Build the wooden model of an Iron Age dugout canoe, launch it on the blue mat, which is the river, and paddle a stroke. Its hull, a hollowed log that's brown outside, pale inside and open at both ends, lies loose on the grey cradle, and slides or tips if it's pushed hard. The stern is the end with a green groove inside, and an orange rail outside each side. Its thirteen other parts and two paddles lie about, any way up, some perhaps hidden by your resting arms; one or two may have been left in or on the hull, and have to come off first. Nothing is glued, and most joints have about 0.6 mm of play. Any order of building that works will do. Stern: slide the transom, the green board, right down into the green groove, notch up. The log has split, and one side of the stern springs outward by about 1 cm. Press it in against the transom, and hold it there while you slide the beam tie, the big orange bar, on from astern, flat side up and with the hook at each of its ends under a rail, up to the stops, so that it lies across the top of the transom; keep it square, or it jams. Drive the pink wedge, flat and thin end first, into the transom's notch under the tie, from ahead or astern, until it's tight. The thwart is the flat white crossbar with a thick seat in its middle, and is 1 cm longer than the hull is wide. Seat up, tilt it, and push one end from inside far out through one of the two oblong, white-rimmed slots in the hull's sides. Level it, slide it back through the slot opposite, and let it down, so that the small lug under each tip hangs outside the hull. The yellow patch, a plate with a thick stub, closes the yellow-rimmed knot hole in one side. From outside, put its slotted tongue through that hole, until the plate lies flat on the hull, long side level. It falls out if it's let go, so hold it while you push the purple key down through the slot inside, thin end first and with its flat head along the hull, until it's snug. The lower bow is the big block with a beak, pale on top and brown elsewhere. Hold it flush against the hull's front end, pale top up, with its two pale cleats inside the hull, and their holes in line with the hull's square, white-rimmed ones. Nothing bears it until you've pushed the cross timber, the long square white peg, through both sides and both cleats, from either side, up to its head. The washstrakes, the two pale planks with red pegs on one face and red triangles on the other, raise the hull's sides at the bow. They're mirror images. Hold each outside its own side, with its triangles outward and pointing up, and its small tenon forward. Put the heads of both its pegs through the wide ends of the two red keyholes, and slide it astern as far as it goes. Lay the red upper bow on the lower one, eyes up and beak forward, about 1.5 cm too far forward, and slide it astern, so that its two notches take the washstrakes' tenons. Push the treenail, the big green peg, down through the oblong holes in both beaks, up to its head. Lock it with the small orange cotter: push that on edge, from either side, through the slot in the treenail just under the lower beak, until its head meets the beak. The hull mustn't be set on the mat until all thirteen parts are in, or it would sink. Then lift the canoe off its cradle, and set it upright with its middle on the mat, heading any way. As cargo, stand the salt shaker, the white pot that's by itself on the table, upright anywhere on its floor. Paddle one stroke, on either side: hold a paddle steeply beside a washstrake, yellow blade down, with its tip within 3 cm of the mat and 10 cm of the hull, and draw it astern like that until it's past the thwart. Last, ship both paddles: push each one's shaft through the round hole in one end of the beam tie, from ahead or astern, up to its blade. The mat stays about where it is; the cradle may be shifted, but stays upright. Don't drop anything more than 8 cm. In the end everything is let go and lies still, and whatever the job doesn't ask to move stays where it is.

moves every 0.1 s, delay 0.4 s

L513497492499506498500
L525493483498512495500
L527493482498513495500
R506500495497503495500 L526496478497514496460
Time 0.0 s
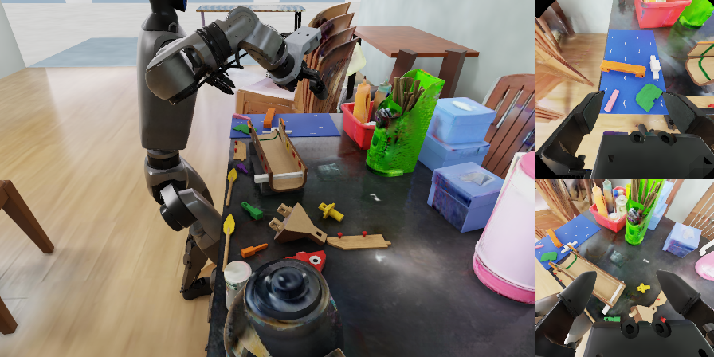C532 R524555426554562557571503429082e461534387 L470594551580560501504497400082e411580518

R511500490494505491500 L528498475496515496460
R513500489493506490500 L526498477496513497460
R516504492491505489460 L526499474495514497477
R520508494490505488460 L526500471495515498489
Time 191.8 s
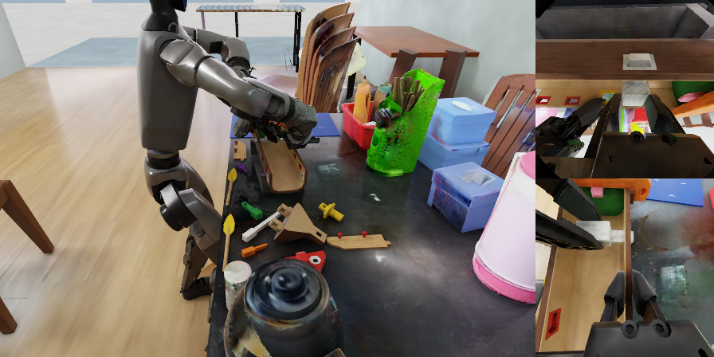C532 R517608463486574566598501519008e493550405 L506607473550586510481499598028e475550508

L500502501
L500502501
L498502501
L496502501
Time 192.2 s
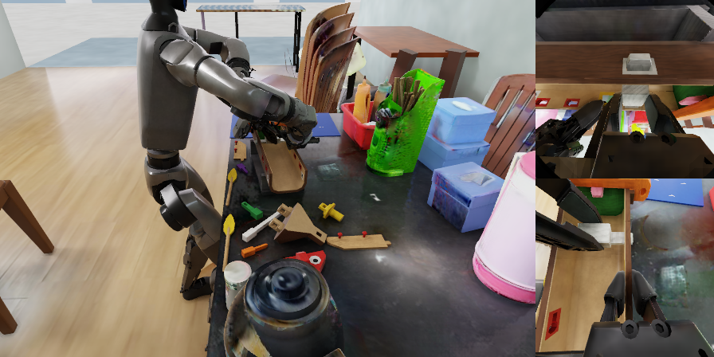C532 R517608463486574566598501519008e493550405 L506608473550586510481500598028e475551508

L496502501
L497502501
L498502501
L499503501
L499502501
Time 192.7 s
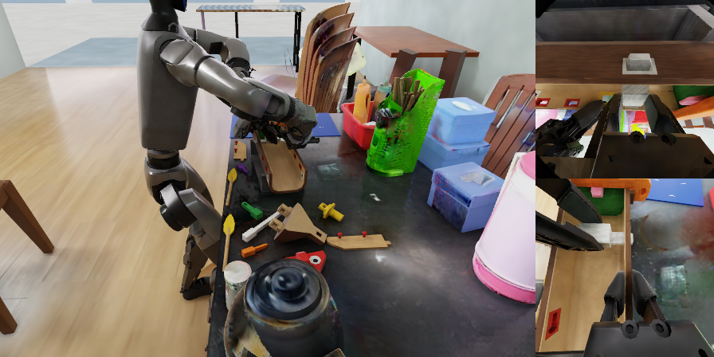C532 R517608463486574566598501519008e493550405 L506608473550586509482500598028e475551509

L500502501
L499502501
L499502500
L499502500
L500502501
L499502500
L499502500
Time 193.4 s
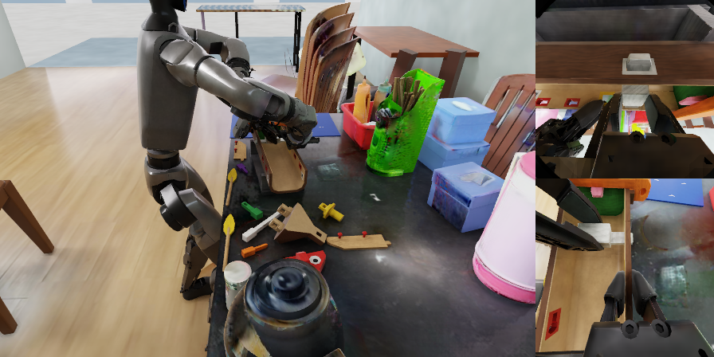C532 R517608463486574566598501519008e493550405 L506608473551586509482500598028e475551509

L501499498499500500490
L503497496499501499490
L502497496499501499514
L502498497499500499514
L502498497499500499512
L502498498
L502498498
L502498498
L502498498
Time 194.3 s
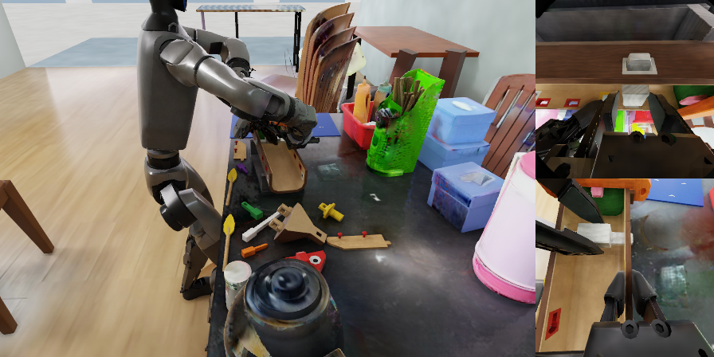C532 R517608463486574566598501519008e493550405 L506608473551586510482500598039e475551509

L497489497
L492481496
R500500499500501500514 L487475495
R500500500500501500514 L485475495
R501493493499500500511 L485479508496500507500
R501485486 L486482520493501514500e492476531
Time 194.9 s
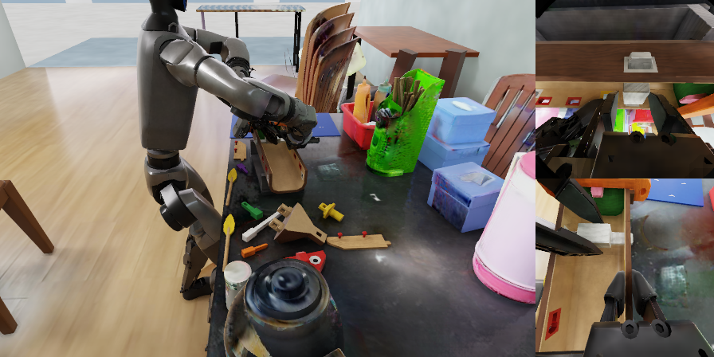C532 R517608463486574566598501519008e493550405 L506606472551585509482500598040e475550509

R501478482 L486485529490501517500e484474542
R502474484 L483488526487503518500
R498480506501498501500 L484491523486502515500
R495486527499497502500 L486491519486502511500
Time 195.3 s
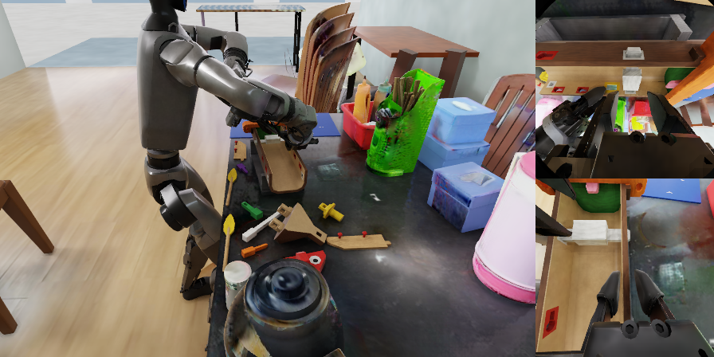C532 R518607461488575565599501517020e493549405 L501598475548587509481501598040e474545513

R493491542496497504500 L488490517487503508500
R495495527496498503500 L492493510491502506500
R493499520489499503500 L490493515488501506500
R491500518483499502500 L490490523484499505500
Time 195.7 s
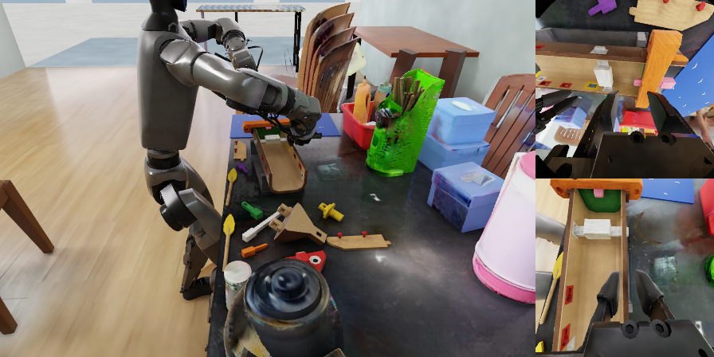C532 R519601458487576564598501519020e492545403 L497594487532595497478510597040e467538527

R491499516485498502500 L492491521487498504500
R493502504483500500500 L490492518486499504500
R495502500481501499500 L489491522483497503500
R496500502485500499500 L492493521486495502500
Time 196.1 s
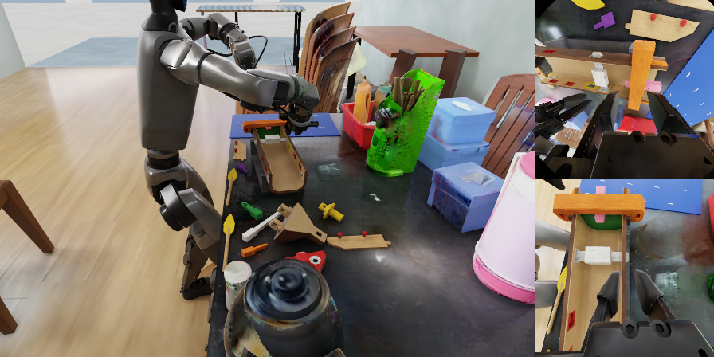C532 R517599470483580558598505521020e497546410 L494592493525596485478521595040e459536534

R498501496484501498500 L491492519486495501500
R500500493482501496500 L492491522484493500500
R500499496486500496500 L494492521488493500500
R501500493487501496500 L493492517489494499500
